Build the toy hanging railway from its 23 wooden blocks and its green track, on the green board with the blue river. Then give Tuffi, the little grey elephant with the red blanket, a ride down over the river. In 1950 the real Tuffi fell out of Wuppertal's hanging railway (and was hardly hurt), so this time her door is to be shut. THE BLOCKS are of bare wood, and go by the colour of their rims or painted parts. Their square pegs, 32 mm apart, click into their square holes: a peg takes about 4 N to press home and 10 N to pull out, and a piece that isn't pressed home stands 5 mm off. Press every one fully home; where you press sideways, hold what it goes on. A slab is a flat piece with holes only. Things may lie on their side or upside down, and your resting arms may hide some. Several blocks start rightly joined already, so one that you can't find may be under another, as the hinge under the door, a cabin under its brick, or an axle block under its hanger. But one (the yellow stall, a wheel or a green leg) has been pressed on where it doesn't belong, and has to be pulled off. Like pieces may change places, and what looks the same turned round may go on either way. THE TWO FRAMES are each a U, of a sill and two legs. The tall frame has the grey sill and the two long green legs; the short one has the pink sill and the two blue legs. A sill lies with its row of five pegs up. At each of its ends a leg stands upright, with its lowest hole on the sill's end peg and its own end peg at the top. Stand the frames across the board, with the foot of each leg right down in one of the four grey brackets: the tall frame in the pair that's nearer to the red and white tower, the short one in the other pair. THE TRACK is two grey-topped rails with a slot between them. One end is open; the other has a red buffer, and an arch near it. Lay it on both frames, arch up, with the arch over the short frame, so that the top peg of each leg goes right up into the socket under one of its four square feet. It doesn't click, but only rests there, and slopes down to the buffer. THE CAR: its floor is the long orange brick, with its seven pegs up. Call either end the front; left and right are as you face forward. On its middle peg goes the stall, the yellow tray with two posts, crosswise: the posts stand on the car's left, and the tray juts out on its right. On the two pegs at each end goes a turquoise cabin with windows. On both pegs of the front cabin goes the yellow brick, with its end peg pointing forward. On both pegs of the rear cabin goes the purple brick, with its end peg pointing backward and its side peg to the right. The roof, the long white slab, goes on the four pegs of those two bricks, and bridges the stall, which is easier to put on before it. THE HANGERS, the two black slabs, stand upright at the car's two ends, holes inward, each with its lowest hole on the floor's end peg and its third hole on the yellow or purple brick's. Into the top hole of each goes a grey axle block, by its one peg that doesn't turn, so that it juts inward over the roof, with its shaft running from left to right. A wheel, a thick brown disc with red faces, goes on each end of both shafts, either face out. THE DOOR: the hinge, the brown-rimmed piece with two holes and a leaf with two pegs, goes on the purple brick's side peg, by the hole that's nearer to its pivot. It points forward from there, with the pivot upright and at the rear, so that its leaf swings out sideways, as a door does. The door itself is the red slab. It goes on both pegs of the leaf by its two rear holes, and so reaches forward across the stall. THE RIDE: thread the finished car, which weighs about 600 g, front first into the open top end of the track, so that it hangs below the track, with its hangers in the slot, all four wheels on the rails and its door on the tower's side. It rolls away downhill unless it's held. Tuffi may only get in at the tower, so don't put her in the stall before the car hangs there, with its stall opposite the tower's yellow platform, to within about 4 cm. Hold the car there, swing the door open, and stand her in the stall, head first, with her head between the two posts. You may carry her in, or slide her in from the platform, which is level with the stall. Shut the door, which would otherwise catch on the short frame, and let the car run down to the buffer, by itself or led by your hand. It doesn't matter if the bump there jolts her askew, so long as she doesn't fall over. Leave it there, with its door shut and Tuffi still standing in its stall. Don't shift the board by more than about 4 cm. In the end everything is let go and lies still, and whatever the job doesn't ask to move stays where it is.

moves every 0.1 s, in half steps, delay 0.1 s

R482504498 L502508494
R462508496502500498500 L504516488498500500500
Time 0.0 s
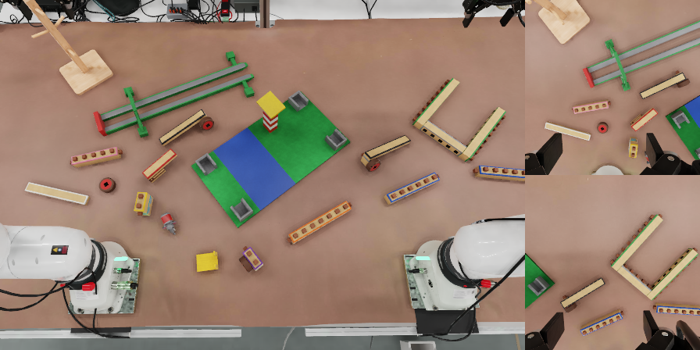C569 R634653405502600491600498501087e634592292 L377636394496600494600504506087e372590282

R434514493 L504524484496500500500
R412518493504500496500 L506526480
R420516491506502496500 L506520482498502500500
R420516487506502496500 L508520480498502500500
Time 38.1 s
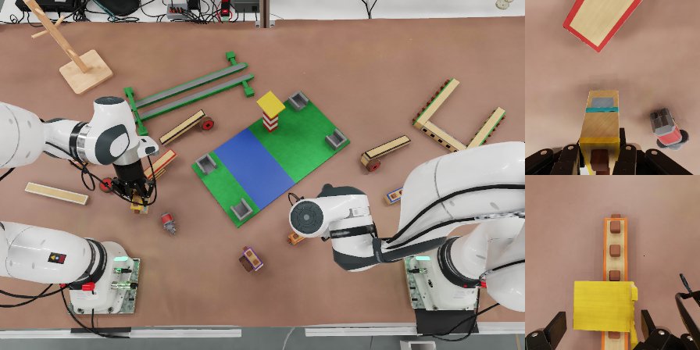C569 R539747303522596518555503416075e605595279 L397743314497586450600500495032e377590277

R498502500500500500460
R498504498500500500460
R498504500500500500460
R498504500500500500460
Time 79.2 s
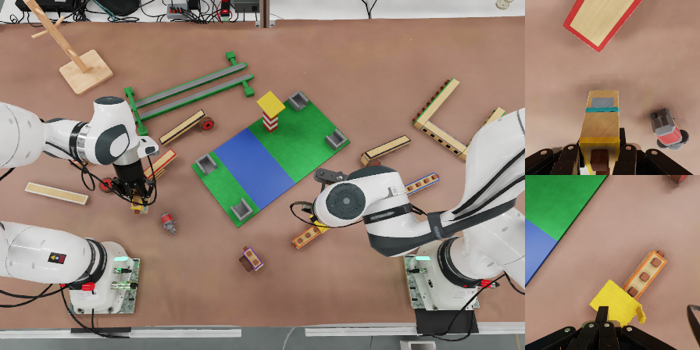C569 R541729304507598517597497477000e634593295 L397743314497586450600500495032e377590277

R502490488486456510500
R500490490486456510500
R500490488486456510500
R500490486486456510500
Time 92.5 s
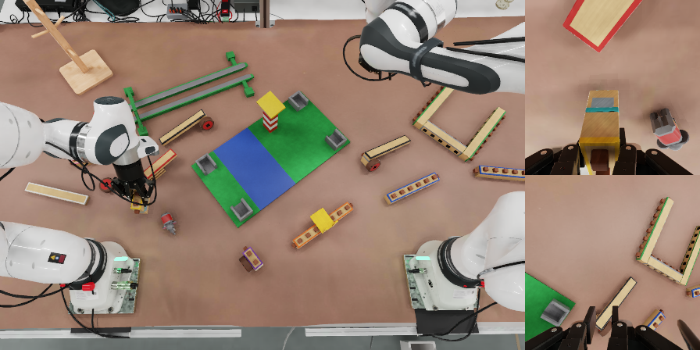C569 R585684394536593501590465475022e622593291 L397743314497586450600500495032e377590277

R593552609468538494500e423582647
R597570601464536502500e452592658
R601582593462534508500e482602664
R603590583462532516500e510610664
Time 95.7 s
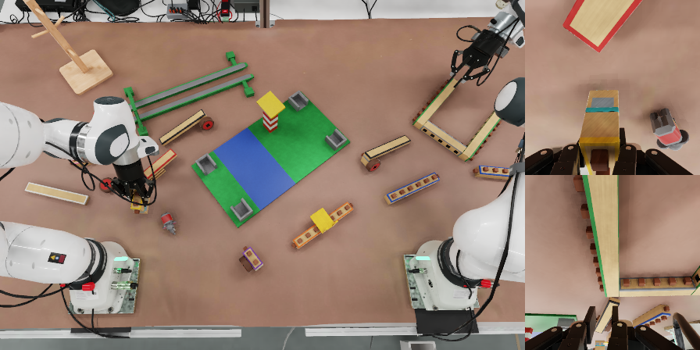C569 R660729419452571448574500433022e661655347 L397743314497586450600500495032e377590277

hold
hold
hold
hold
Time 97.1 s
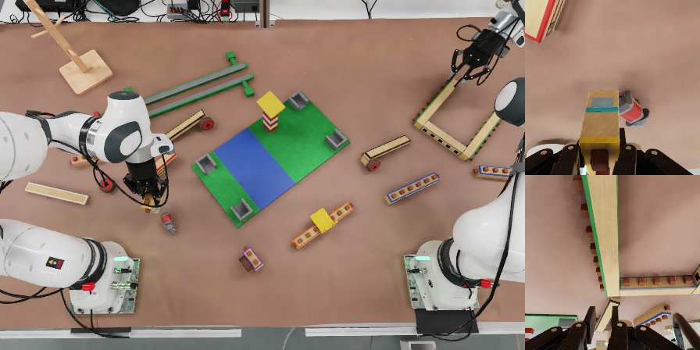C569 R660729419452571448573500432022e661655347 L411734313496587451598495483032e377589269

L584486489494518494490
L596488485492518494490
L580492487492516496490
L584494485490516498490
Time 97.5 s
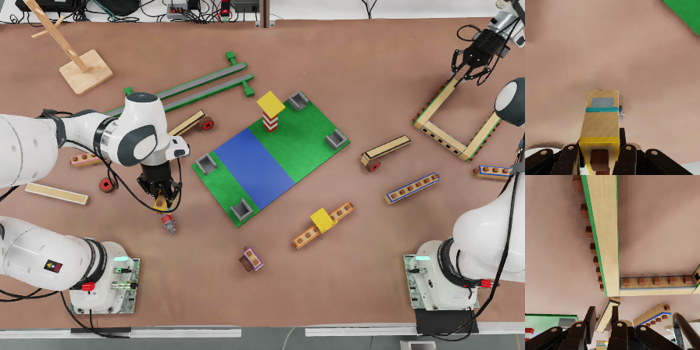C569 R660729419452571448573500432022e661655347 L422732311494588453596493473032e379589269

L590494483490516498490
L600494481490516498490
L586496483492512500490
L588494481492510502490
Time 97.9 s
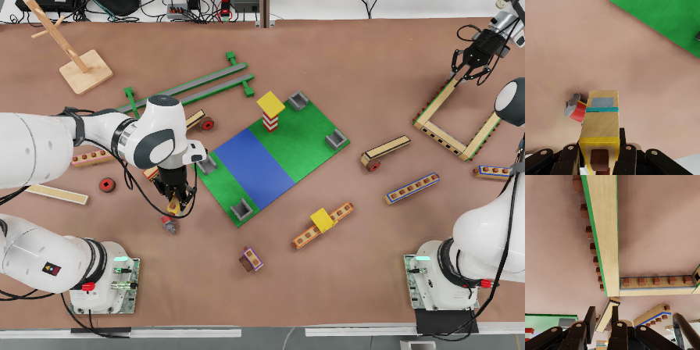C569 R660729419452571448573500432022e661655347 L433731309491588454593490464032e382590272

L592492481492512502490
L600490479492514502490
L582492483492510502490
L584492483494512504490
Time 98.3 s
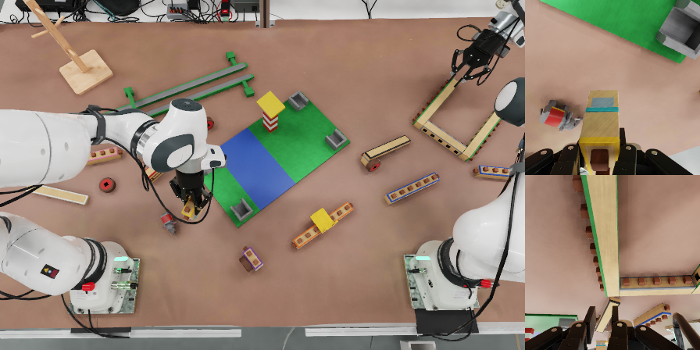C569 R660729419452571448573500432022e661655347 L445730306488588454589489456032e385591276

L586492485494512504490
L594490483496516506490
L576494489496512506490
L578496491498514508490
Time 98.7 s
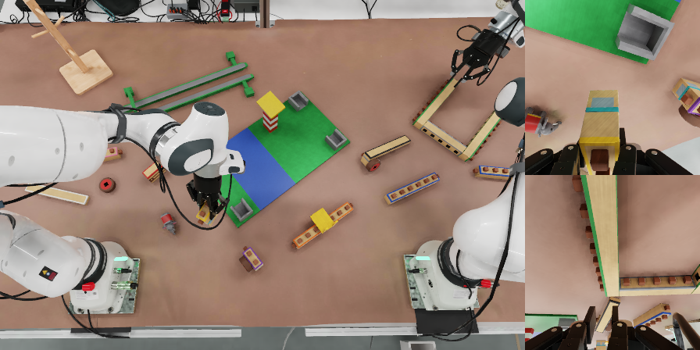C569 R660729419452571448573500432022e661655347 L457728302487588454586487451032e389592280

L580496491498516508490
L590494491498518510490
L576496493498514508490
L582498493498514508490
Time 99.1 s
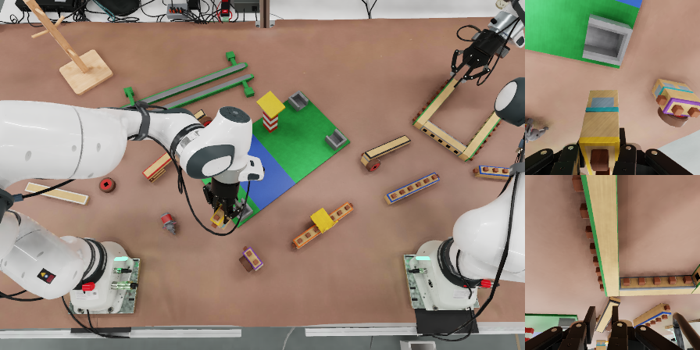C569 R660729419452570448573500432022e661655347 L469726298482588456581488443032e394594285

L584498493498514510490
L592498493500516510490
L578500495500512510490
L582500495500512510490
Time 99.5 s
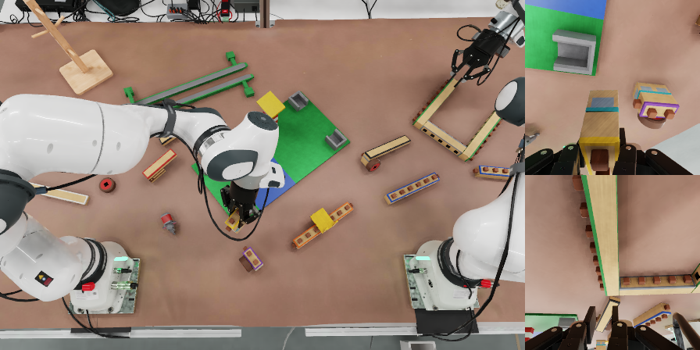C569 R660729419452570448573500432022e661655347 L479724296478588458577489437032e400597289

L584502495500514510490
L594500495502516510490
L580502499502512508490
L584506497502512510490
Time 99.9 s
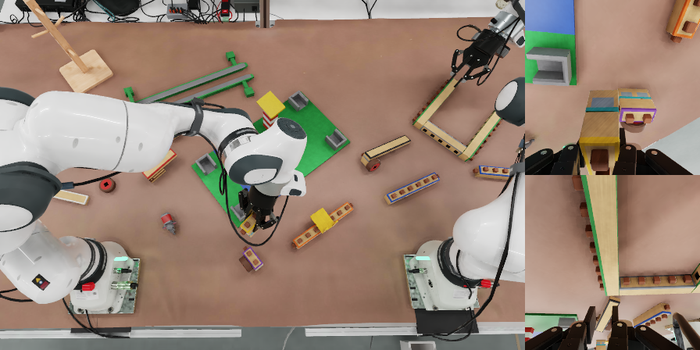C569 R660729419452570448573500432022e661655347 L490723293474588461572490431032e407602294

L588508499502512510490
L596506499502514512490
L582510503502510510490
L586514503502508510490
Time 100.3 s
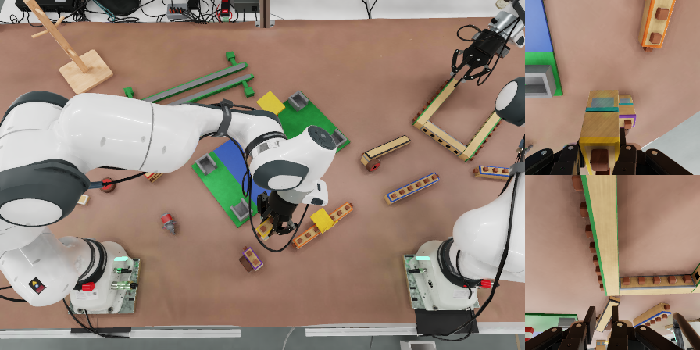C569 R660729419452570448573500432022e661655347 L501721290469588464566492425032e415608297

L590518507504508512490
L598520509504510512490
L582520511504508512490
L586536511504508512490
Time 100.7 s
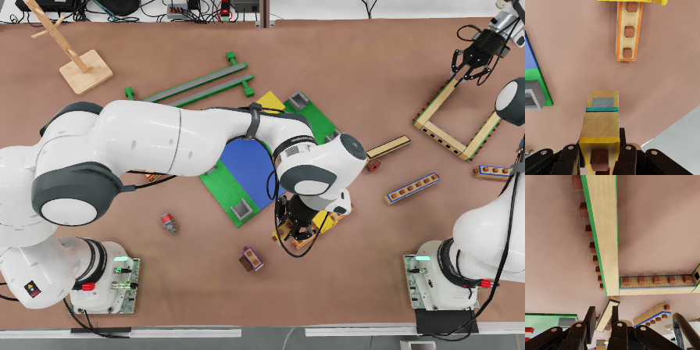C569 R660729419452570448573500432022e661655347 L512720287465587466560494421032e425617298

L580548513506506512490
L578552517506504512490
L560548519506502510490
L540554520506498508490
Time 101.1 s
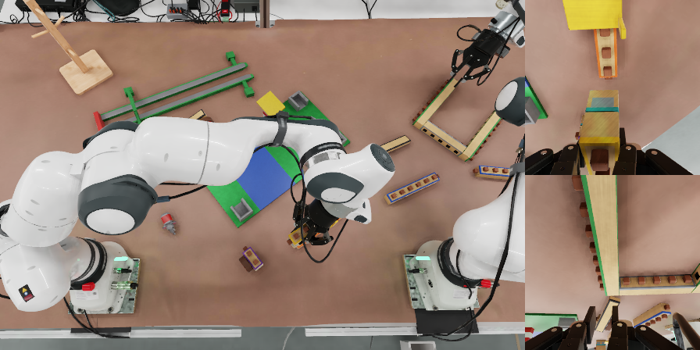C569 R660729419452570448573500432022e661655347 L523723285461587469555496417032e436629297

L524556526506496508490
L512554528506496508490
L506550530506496506490
L504542526506496506490
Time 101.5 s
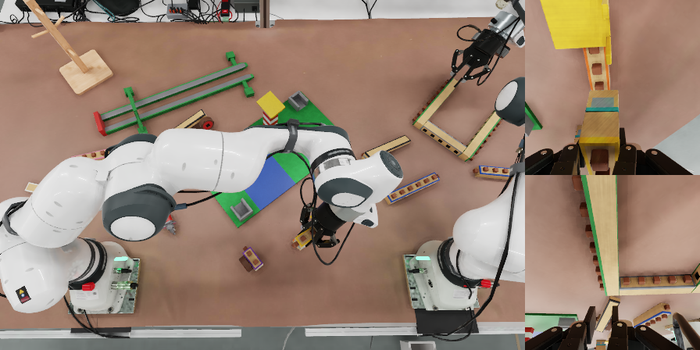C569 R660729419452570448573500432022e661655347 L527728284459586469555496417032e441637295

L502540524506496506490
L502538524508496504490
L504540524508498504490
L504544524508498504490
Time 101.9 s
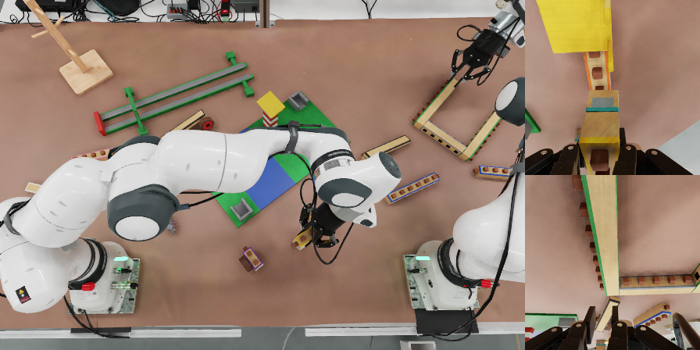C569 R660729419452570448573500432022e661655347 L526731285459585469555496417032e441639296

L504546524508498504490
L506542524506496502490
L506536524506496502490
L506530524506496502490
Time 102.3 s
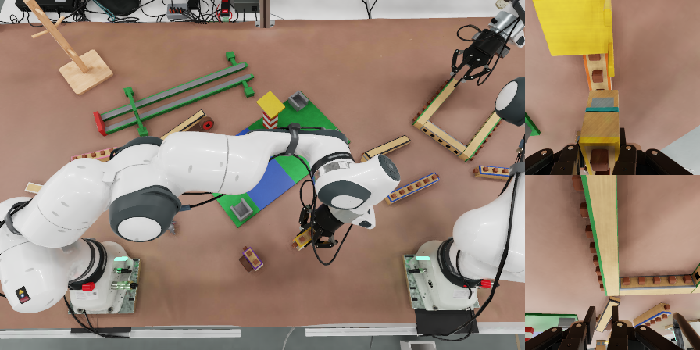C569 R660729419452570448573500432022e661655347 L526733285458585469555497417032e442640296

L504526524506496502490
L506526524506496502490
L504526524506496502490
L504524520506496502490
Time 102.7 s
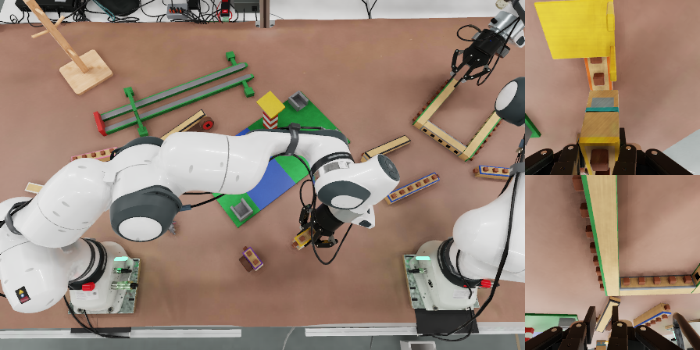C569 R660729419452571448573500432022e661655347 L526734286458586470555497417032e442641296

L504518512
L504510504
hold
L502496498
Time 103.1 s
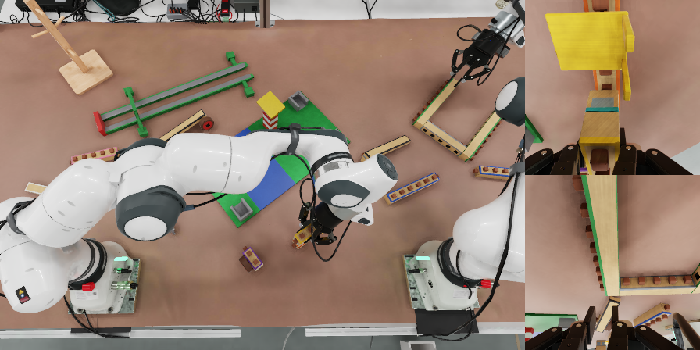C569 R660729419452571448573500432022e661655347 L527737288458586471557499418032e443643296

L500494496
L498494496
L496496498
L494496500
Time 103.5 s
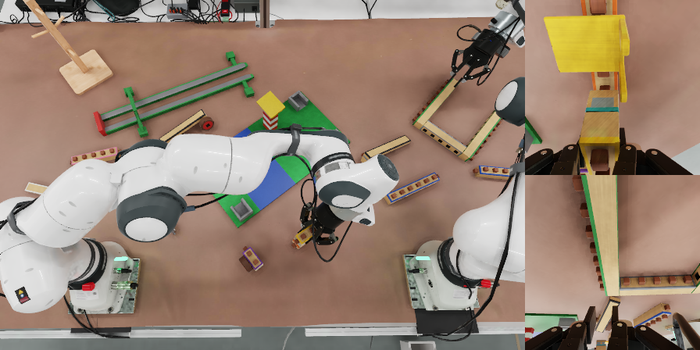C569 R660729419452571448573500432022e661655347 L528737288459586471557500418032e443644296

L494496500
L494496500
L494496500
L494496500
L496498502
L496498502500502502490
L496502502
L498504502
L500506502
L500506500
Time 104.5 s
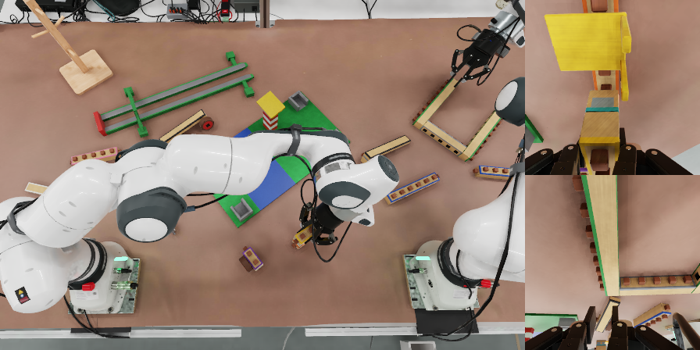C569 R660729419452571448573500432022e661655347 L527737288458586471556500417032e443644296

L500506500
L500506500
L500506500
L500506500
L500506500
L502506500
L502506500
L502504500
L502502500
L504500502
L504500502
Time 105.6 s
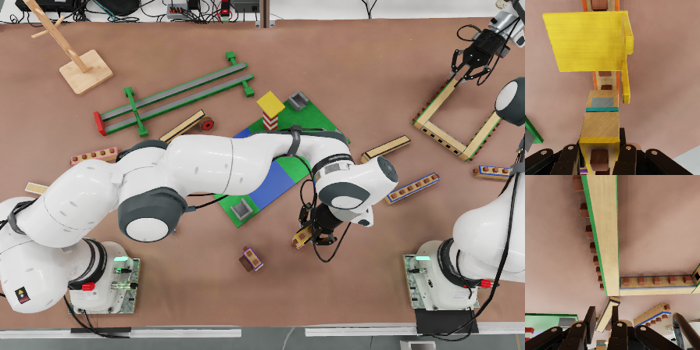C569 R660729419452571448573500432022e661655347 L527738288457586471556500417032e443644296

L504498502
hold
hold
hold
hold
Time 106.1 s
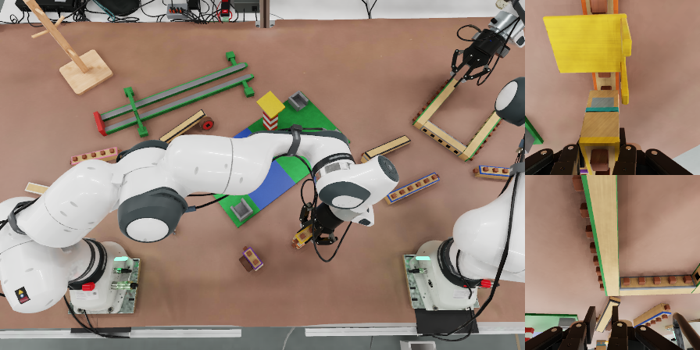C569 R660729419452571448573500432022e661655347 L527738288458586471556500417032e443644296

hold
L500504500
L500506500
L502506500
L502506500
L502504502
L500504502
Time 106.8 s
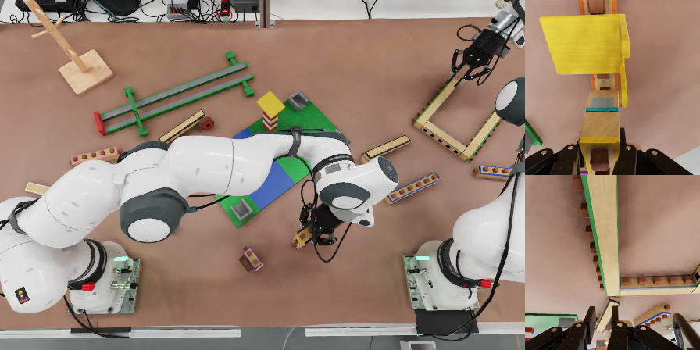C569 R660729419452571448573500432022e661655347 L527739288457586471556500417032e444645296

hold
L500504502
hold
L500504502
L502506502
L502506502
L502506502
L502506500
L502508500
L502510500
L502510500
L502510500
L500510500
L500508500
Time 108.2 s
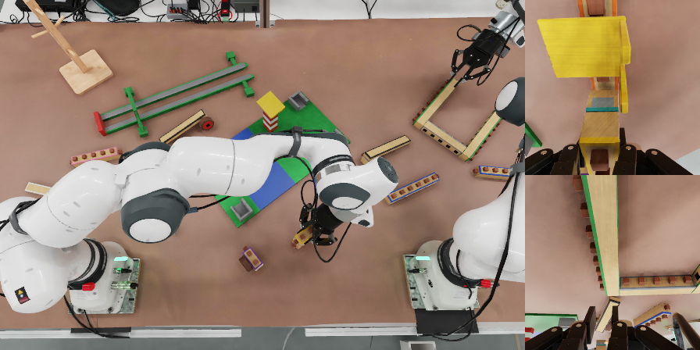C569 R660729419452571448573500432021e661655347 L527740288457586471556500417032e444646296

L502506500
hold
hold
hold
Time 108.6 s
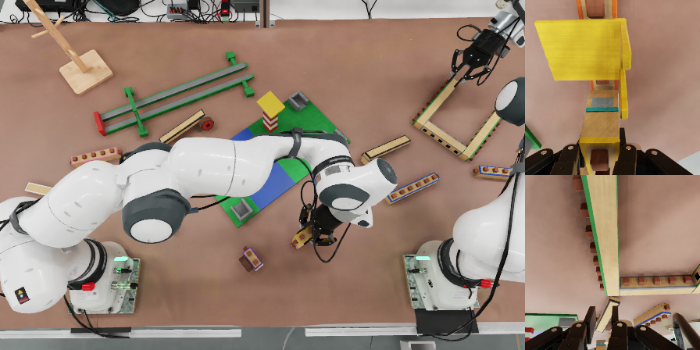C569 R660729419452571448573500432021e661655347 L527741288457586471556500417032e444646296

L502504500
L502508500
L502518500
L502526500
L500534500
L500544500
L500546500
L500550500500500496490
L500546500
L498542500
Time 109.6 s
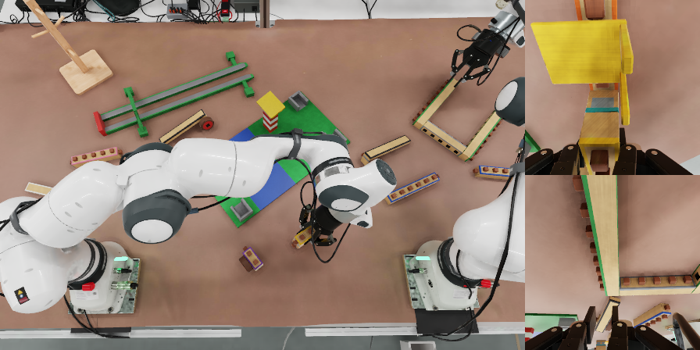C569 R660729419452571448573500432021e661655347 L527742288457586472556500417032e444647296

L500542500502500498490
L500542500
L500542500
L502542500500500498490
L500542500
L500542500
L500528500
L500514500
L500506500
L500498500
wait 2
L500498500500500498518
L500498500500500498518
L500498500500500498518
